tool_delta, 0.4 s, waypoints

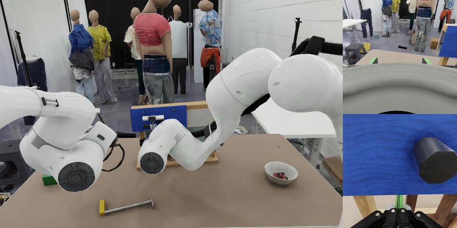R -89 454 867, -6 26 96, 100 0 6, 0. L -283 349 701, -23 20 95, 97 1 23, 88. Camera 581, -2 37 93, 100 4 0

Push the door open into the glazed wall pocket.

R500541501500500500500 L499499500
